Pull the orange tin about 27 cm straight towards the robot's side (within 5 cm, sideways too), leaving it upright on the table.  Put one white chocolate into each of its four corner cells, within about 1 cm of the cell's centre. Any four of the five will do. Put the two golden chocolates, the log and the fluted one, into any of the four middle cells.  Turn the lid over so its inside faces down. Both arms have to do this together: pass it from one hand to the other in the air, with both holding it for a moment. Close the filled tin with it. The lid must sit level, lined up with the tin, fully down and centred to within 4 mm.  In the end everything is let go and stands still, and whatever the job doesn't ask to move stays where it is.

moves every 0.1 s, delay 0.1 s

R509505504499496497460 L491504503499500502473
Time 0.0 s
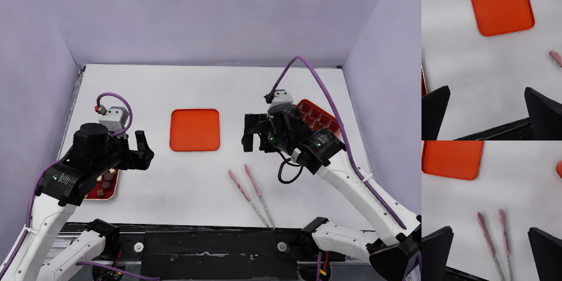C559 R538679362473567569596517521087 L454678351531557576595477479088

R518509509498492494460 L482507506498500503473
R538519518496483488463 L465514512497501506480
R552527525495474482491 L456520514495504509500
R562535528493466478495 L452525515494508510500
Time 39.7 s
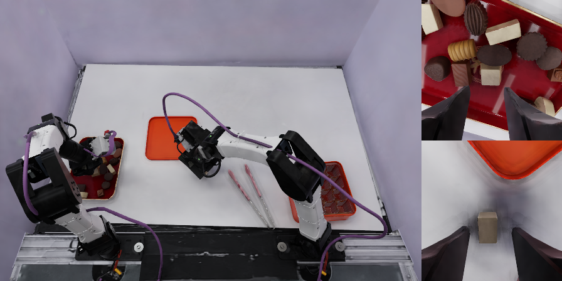C559 R496732361473593524562498578048 L405726360533593518535505407040

R497499500501499500464 L502524500493498497500
R498499500500500500464 L501523502494498497500
R498499500500500500473 L500518503496498498500
R498499500500500500492 L500514504497498499500
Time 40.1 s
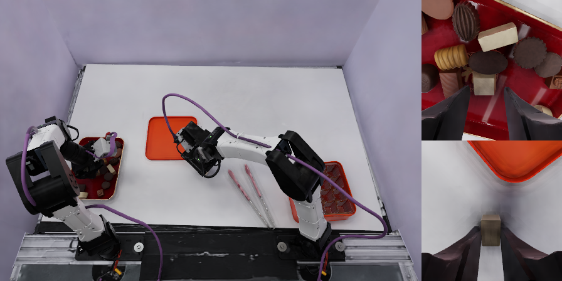C559 R496732361472593524561498579021 L405731359536593512536498407040

R498488500500500500492 L500510504
R498477500500500500492 L500508503
R499458500 L500507503498499500479
R500440500 L500507502498499499479
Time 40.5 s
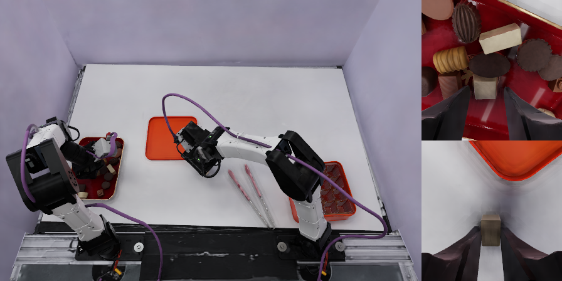C559 R496732361473594523561498579021 L405732359536593512536498407037

R514431500502505502490 L500507502498499499485
R530429497503509502490 L500507502498499499493
R559443494503517502490 L501496503498499499493
R579460495503524502490 L501485503498499499493
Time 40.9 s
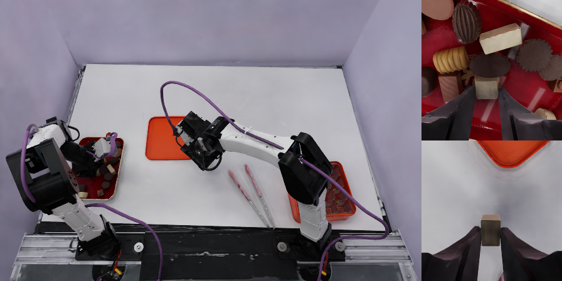C559 R498718360472593524562498578021 L405732359536593512536498407026

R597481494501529500490 L503465502
R599490496502531499490 L503447503
R593491497503531500490 L520441503500495500490
R590490497504531501490 L538441500500493500490
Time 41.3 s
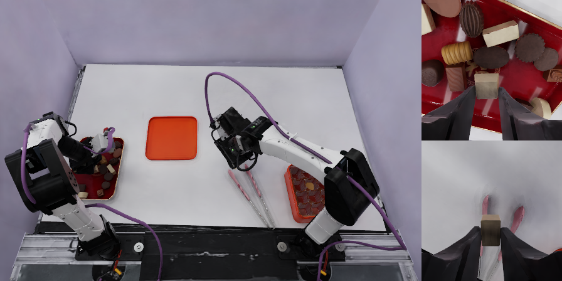C559 R525712358478593531580499560021 L405725360536593511537497407026

R590490497505530501490 L566459497499489500490
R591492495504530501490 L582475497498485499490
R588494493503528500490 L589488499499480499490
R585496492502526500490 L589498498498476499504
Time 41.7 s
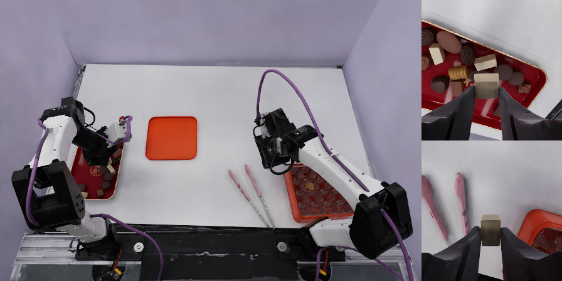C559 R553711359488591540595499532021 L425712360535593513539498408026

R565503492501518500490 L585500504500472500500
R547510491500512500490 L582499510502470501490
R523517493500504500490 L582499513504469502490
R508520497 L583498516505469502490
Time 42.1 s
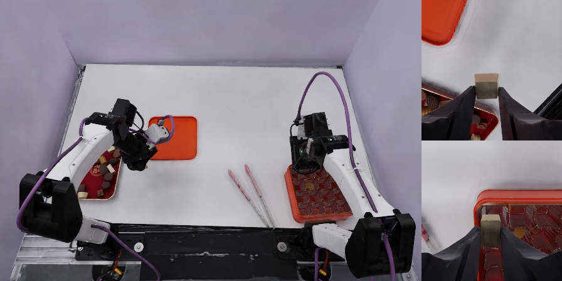C559 R574713357498591542600498509021 L453713356534593513550493414026

R502516503504499500490 L586498519506469502490
R501511507505500500490 L589494524508469501504
R501503509505501500490 L587493527510470499500
R501498509505501500490 L583494525511472498490
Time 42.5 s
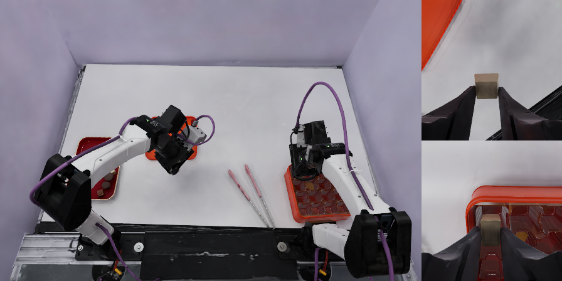C559 R575720355498592540599498510021 L479715355526595515565494424026

R501496507504501500490 L562504524510476497490
R502497505 L545513522510481498490
R502497503 L525521520509486497490
R502497502 L517525520510490497490
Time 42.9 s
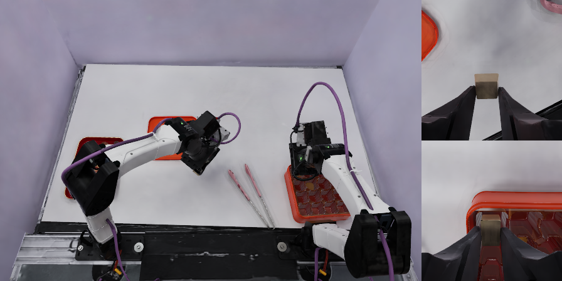C559 R575720356497591542599498510021 L496719357522595520576496436026

R502498502 L514527518509493497490
R502497502 L511529514508495498504
R502497502 L511524514508496498500
R502497502 L511519514508497498490
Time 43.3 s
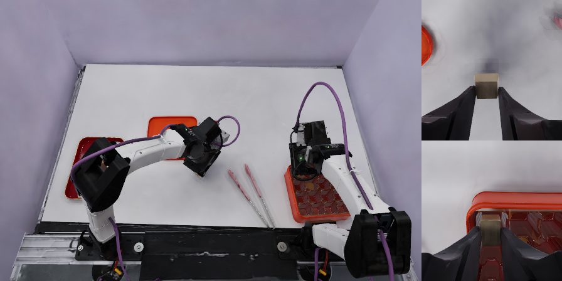C559 R575720356497590543599498510021 L496728358521595522580496440026

R502497502 L511510514509497498490
R502498502 L511505514508498498490
R502498502 L509502512508498499504
R502498502 L508501511507498499490
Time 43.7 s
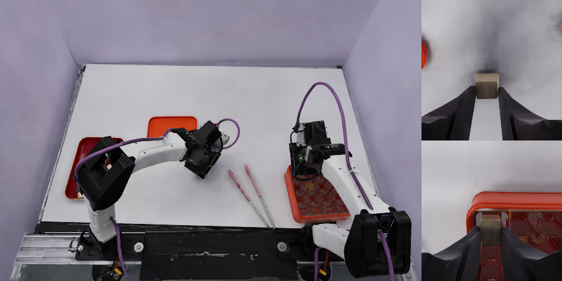C559 R575720356497590543599498510021 L497731359522594524580496440026

R502498501 L507502511507498500493
R502498501 L506502510507498500493
R502498501 L506502510506498500493
R501498501 L506502510506498500490
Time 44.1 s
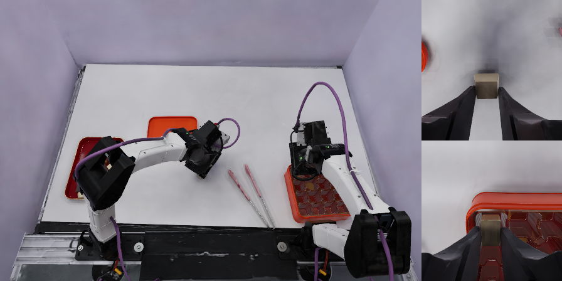C559 R575720357497590543599498510021 L498731359523594524580496440026

R501498501 L506502510506498500490
R501498501 L506502509506498500490
R501498501 L506501509506498500490
R501498501 L506502510506498500490
R501498501 L506502510506498500490
R501498501 L506502509506498500490
R501498501 L506502509506498500504
L506502510506498500500
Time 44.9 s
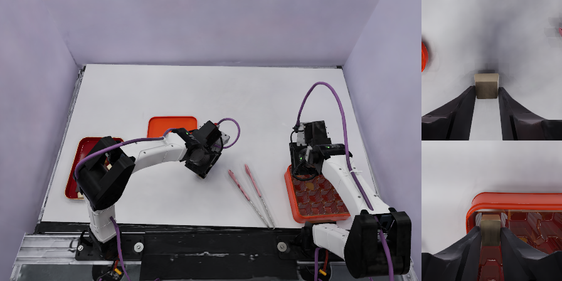C559 R575719357497590543599498510021 L498731359523594524580496440026

L506501510506498500490
L506502509506498500490
L506502509506498500490
R500505500497500500490 L504505509505498501490
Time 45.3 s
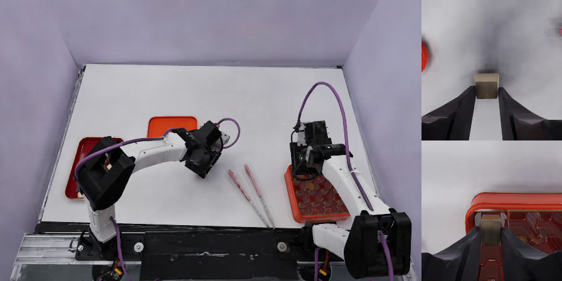C559 R575719357498590543600498510021 L498731359523594524580496440026

R500510499495500500490 L502509509505498502504
R500515499493500500490 L502511509504498503500
R500517500492500500490 L503511509504498503490
R500514501494500500490 L504508510505498502490
R500511501496500500490 L504506510506498501490
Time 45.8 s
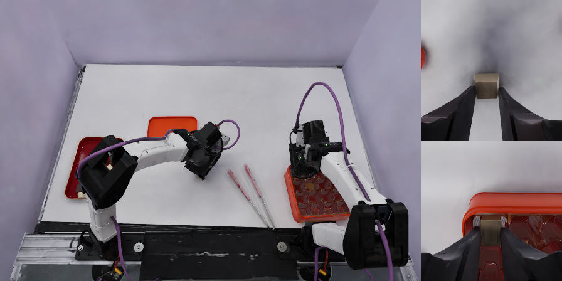C559 R575723356498592538600498509021 L497733359522595523580496440026

R500506501 L504506510506498501514
R500504501 L504506510506498501512
R500504499 L504506510505498502511
R499504498 L504504510506498501500
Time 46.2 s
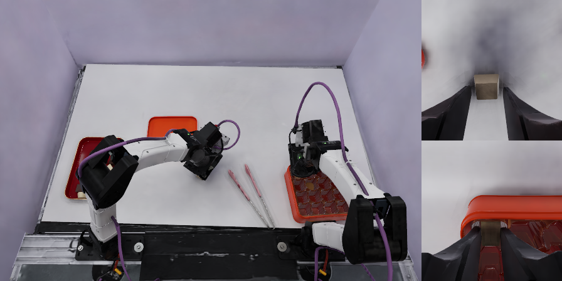C559 R575724357498593538600498509021 L497734359521595523580497440037

R499504498 L504502509505498501500
R499504498 L504502509505498501500
R499504498497499500514 L504502508505498501500
R499504498497499500506 L504502508505498500500
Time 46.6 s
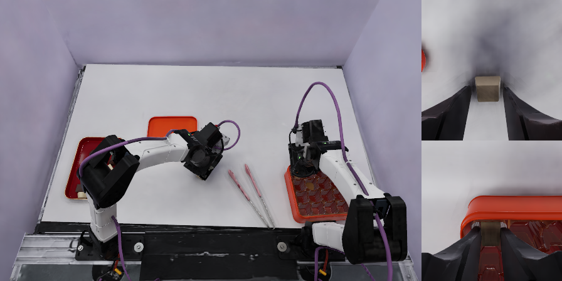C559 R575724357498593538600498509021 L497734359521595524580498440038

R499504498497500500505 L504502508505498500500
R499504498 L504502508504498500500
R500503498 L504502508504498500500
R500503498 L504502508504498500500
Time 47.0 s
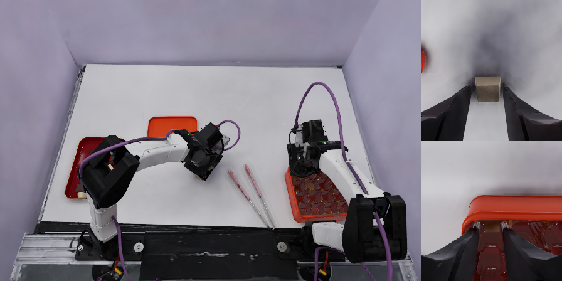C559 R575724357498593537600499509027 L497734359520595524580498440038

R499503498 L504502508504498500500
R499503498 L504490508504498500500
R499503498 L504478508504499500500
R499493498 L501458508504500500500
R499482498 L499440507503500500500
R497467498498499500500 L478435511503503499490
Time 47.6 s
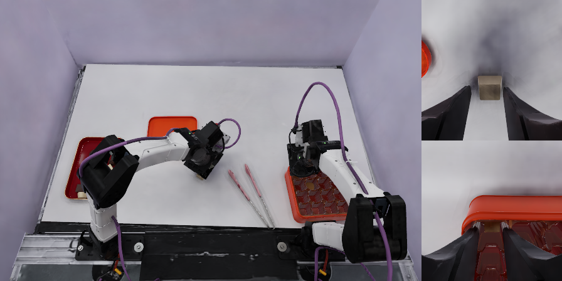C559 R575724357498593537600499509027 L498731360519595525581500441038

R495454500 L455437513504506499490
R479454498499493500528 L428454515503510500492
R464461494498489500528 L412470518502513500500
R439477490496482499521 L406488513500518501500
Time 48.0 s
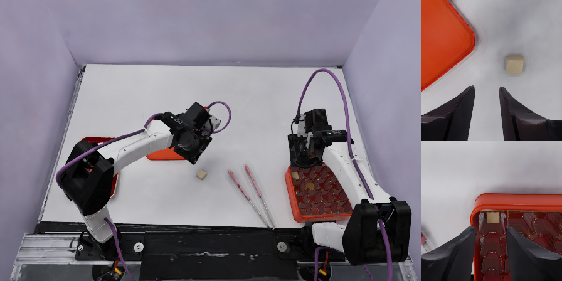C559 R573712360496592539599499512043 L486716367521593530580501440028

R425489490495479499500 L408496510499521502500
R418497494495478498500 L413495511500524500500
R416500498497478498500 L417493512501525499500
R417498501499479499500 L418492512502526498500
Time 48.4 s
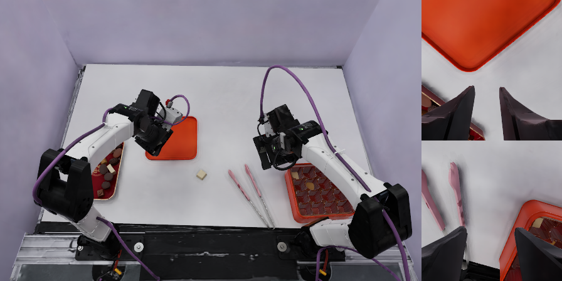C559 R549709357487593533592499539054 L454716373521594527575502434028

R415495504501479500500 L419492512502526498500
R412494507502478501500 L426493513502526497500
R410494507502477501500 L432493517503525496500
R413497506502477501500 L454503513503522496500
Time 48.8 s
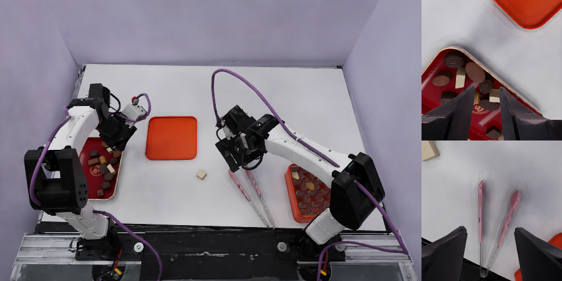C559 R522709356480594527579499561054 L426716377524594524566502425028

R418499504502477500500 L473510507503519496500
R439508501501481500500 L494516502503515496500
R458517498500485499500 L504518502503511496500
R480527496499491499500 L507519501502507496500
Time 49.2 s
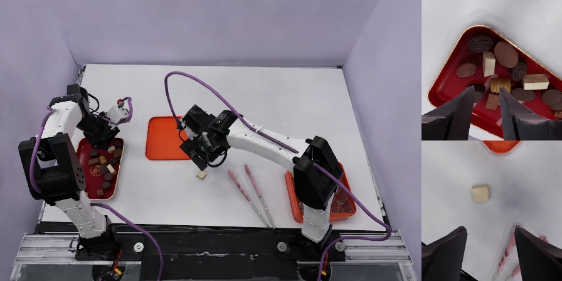C559 R499711358474593524565498576054 L414721379527594521556503417028

R487530498500494500500 L507518501502505496500
R490534498501496501500 L506510502502504496500
R493540496500497500500 L505503502502503496500
R494539496500497500500 L506498502502503496500
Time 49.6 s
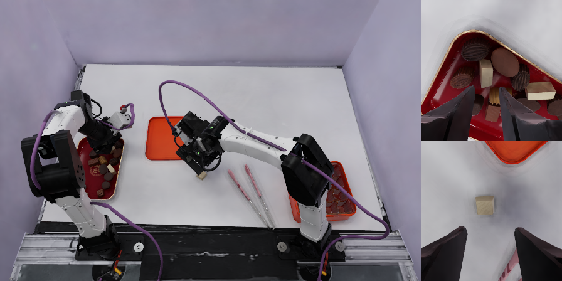C559 R496719358474594523562498578054 L415726379527594520554503416028

R493536496 L506498501502503495500
R493528497501497501500 L507498500501503495500
R493522497501497501500 L506498499501503495500
R493515497 L507498499501503496500
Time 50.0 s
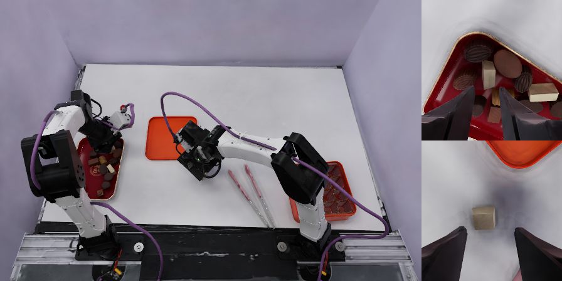C559 R496729358474594523562498579054 L415726380528594521553503415028

R495511496 L507498499501502496500
R496508494 L506498499501502496500
R498508493 L506498498500502496500
R499508493498498498500 L506498497500502495500
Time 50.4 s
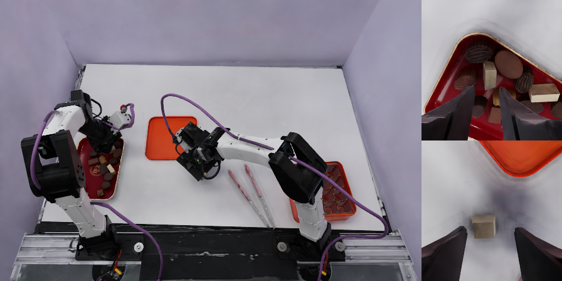C559 R495730359472593524562498579054 L415726380528594522553504415028

R499508492498498498500 L506498497500502495500
R499508492498498498500 L506498497500502495500
R499507492498498498500 L507498497500502496500
R499507493498498498500 L507498497500502496500
R499507492498498498500 L506498497500502496500
R499507492498498498500 L506498497500502496500
R499507492498498498500 L506498497500502496500
R499507492498498498500 L506498497500502496500
R499506493499498498500 L506498497500502496500
R500506493499498499500 L506498497500502496500
R500504495 L506498497500502496500
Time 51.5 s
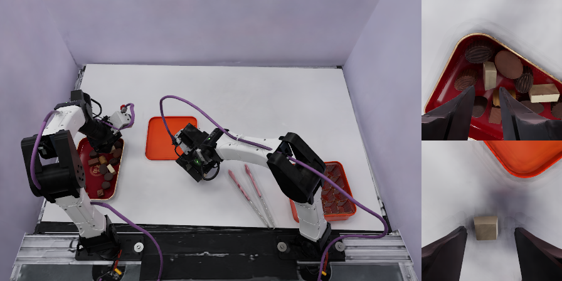C559 R495731358472593523561498579054 L415726380528594522553504415028

R501503497 L506498497500502496500
R501501498 L506498497500502496500
L505499497500502497500
L503499496
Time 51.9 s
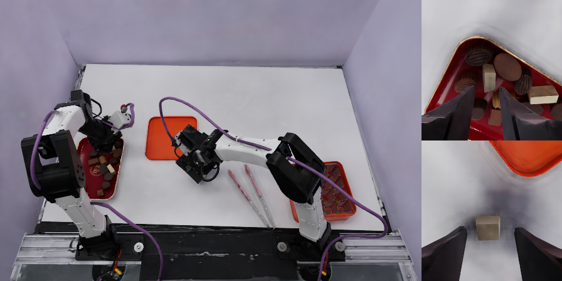C559 R495732358473593523561498579054 L416726380530593522552504414028

L502499496
L501499497
L501498497
L501498497
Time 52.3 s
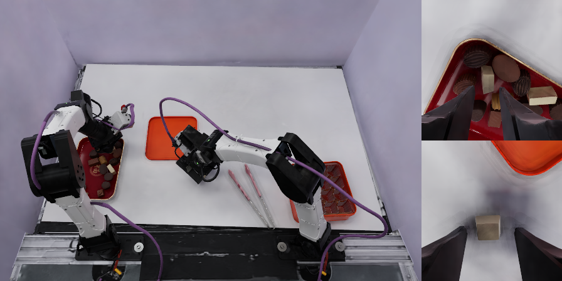C559 R495732357473594523561498580054 L416726380531593522551503414028

L501498497
R499498500 L501498497
L501498497
L500498497
L500498497
L500498498
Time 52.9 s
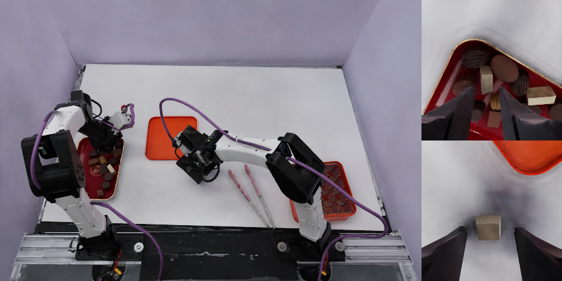C559 R495732357473594522560498580054 L416726380531593521551502414028

L499498499
L499498499
R499499500500500500464 L501500501500498499500
R499499500500500500464 L502501503
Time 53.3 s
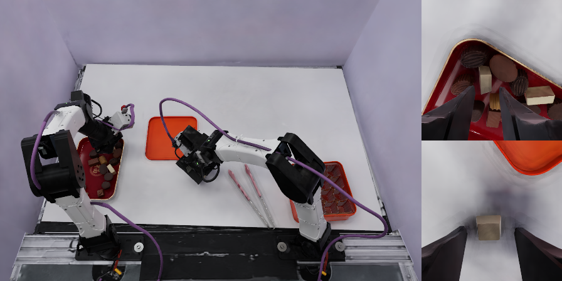C559 R495732357473594522560498580050 L416726380532593521551502414028

R500499500500500500473 L502506503499497499500
R500499501500500500491 L501511503498498499500
R500487501500500500491 L501513503497497499500
R500475501500500500491 L500514503497498499500
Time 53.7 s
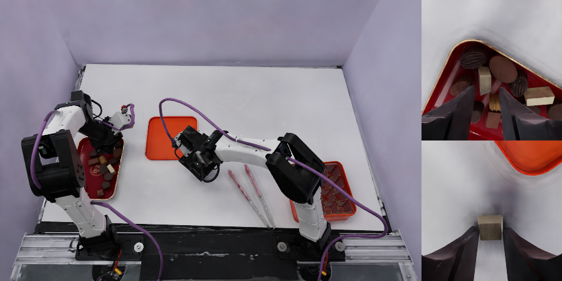C559 R495732357473594522560498580027 L417727380532593520551501414028

R502455500 L500510503
R502436500500501501490 L499505504
R519429494501506502490 L500503505501498500481
R538433486501511501490 L500502505501498500481
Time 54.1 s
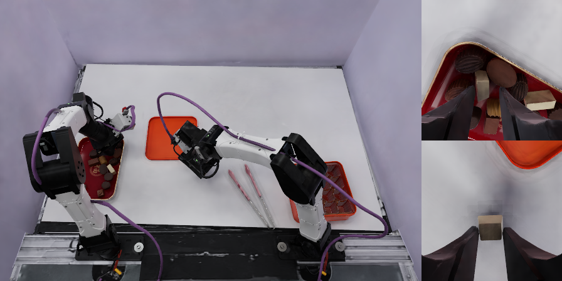C559 R495724357473594522560498580027 L417729379533593518551498414026

R567456474499519499490 L500502505500498500486
R586479467498525497490 L500503504500498500495
R599498466497530496490 L500492504500498500495
R599502469498532496490 L500482504500498500495
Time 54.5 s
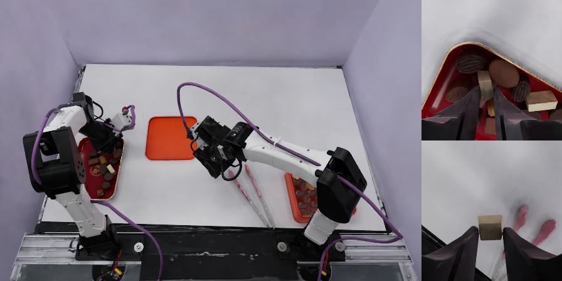C559 R511710348472593526568500573027 L417729379533593518551499414015

R594499472499533497490 L503463503
R592498471500533498490 L506446504501499500490
R593500470499533497490 L527445499502504500490
R595502466498532496490 L549451490502510500490
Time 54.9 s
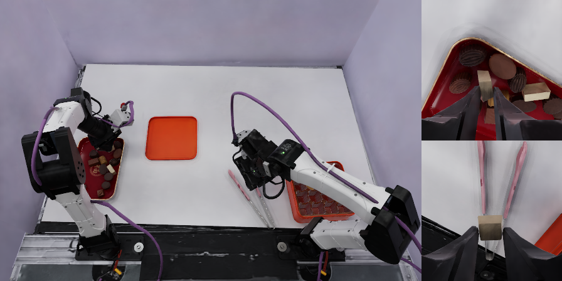C559 R538708339479592533586501551027 L417723380533593517551498414015

R595504464496531495490 L572467481501515500490
R594505462495529495490 L582480477500517500490
R578512464493523495490 L583491475499517500490
R560517466492514495490 L581497474499516500490
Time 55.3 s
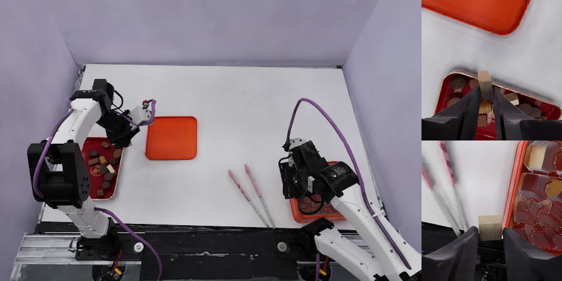C559 R567707333492590543599501517027 L439713376536592512533500406014

R531526473490503496490 L580498477500515501490
R513530482491497498490 L579496480502515501490
R502527490494495499490 L580495484503514500490
R500521496497497500490 L580495487504514500490
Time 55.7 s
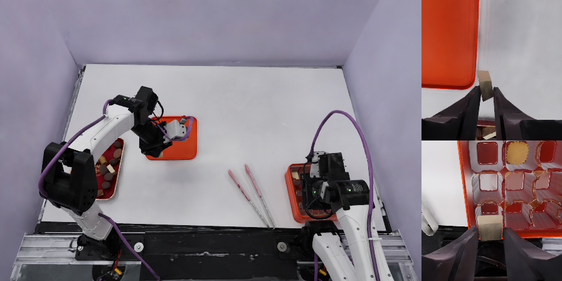C559 R578714326499593538600498507027 L466714366538592500510496401014

R500511501 L580495493505513500490
R500504503 L580496496506513500490
R500501503 L565503500506509500490
R501500502 L550510503506506500490
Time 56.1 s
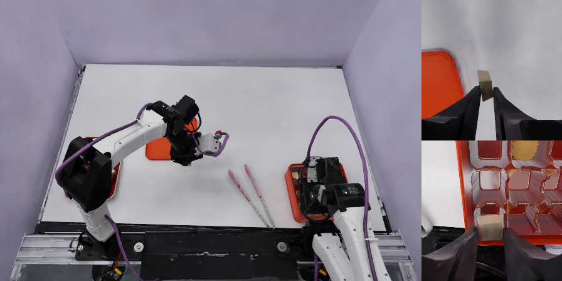C559 R578718325499593537600498509027 L490714359537592491489495401014

L528519509505501500490
L517525513506499500490
L512525515506498499490
L508528511506498500490
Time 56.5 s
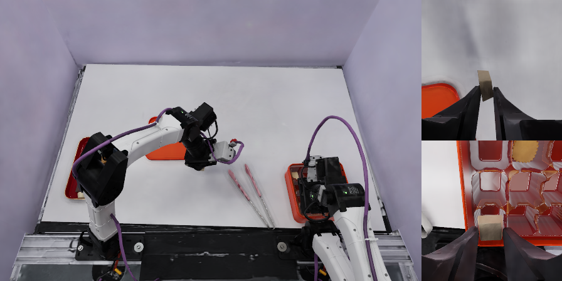C559 R578718325498593537600498510027 L498720358537592489484495401014

L506525509505498500490
L506522509505497500490
L507513509505498500490
L507508509505498500490
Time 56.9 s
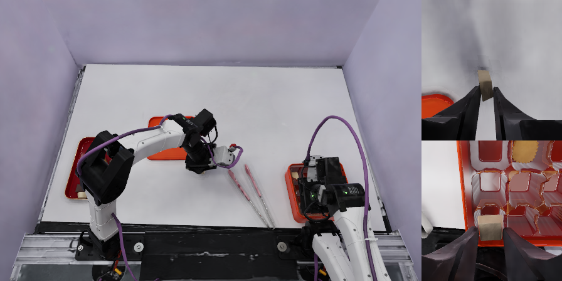C559 R578718326498593537600498509027 L498727358537592490484496401014

L506505508504498500490
L505504507504498501490
L503504506503498501490
L503504505503498502490
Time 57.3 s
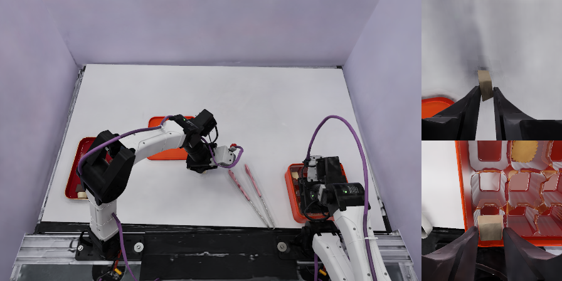C559 R578718326498593537600498509027 L499727359538592491484497401014

L503504505503498502490
L503504505503498502490
L503504505503498502490
L503504505503498501490
L503503505503498501490
L502501504
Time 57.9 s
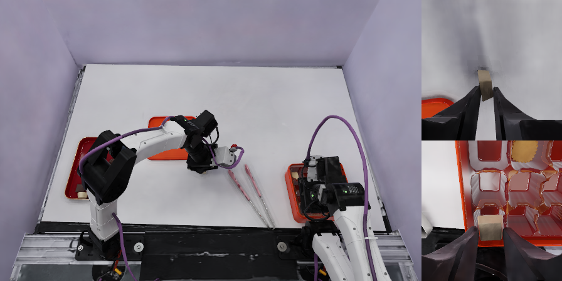C559 R578718326498593537600498509027 L499728359537592492485498401014

L501501503
L501501502
L501501502
hold
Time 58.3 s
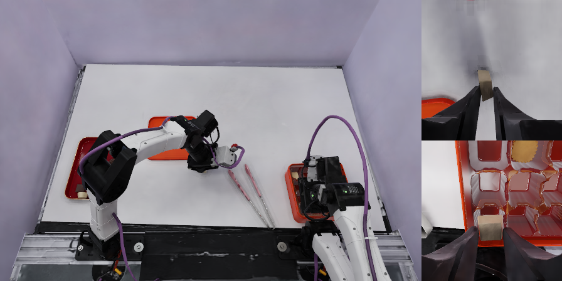C559 R578718326498593537600498509027 L500728360537593494485499401014

hold
hold
hold
hold
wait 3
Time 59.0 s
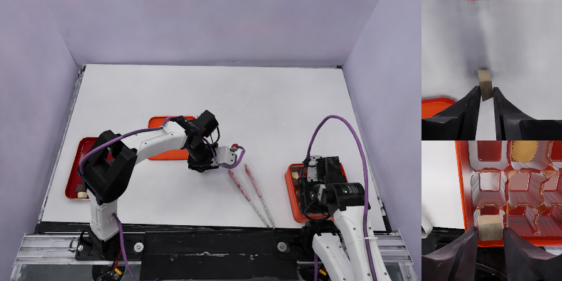C559 R578718326498593537600498509027 L500729360537593495486500401014

hold
R498505500 L500503500
R496510499500501502490 L500506500499500501490
R497514499 L500508500
R497516499 L500508500
R497512501 L501504500
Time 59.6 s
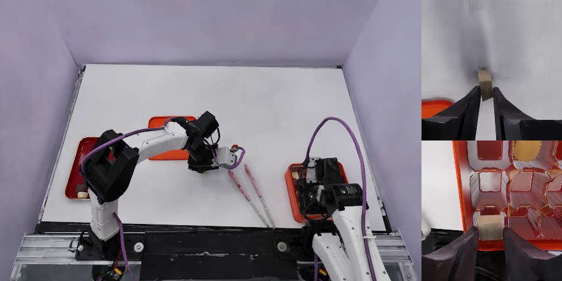C559 R578721325498594535600499509027 L500730360536593494486499401014

R497508502 L501504500
R498504503 L500504500499500501517
R498502502 L500504500499500501517
R498502501 L500504500499500501516
